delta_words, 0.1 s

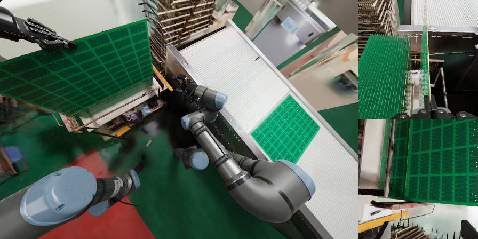R 58 549 370, -72 45 53, -32 -89 32, 88. L -350 357 365, 59 70 41, 61 -5 -79, 3. Camera 674, 16 96 25, 99 -16 0

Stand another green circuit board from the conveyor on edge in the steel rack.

R tipaway 0 close 1 L right 3 down 19 tipaway 0 close 3
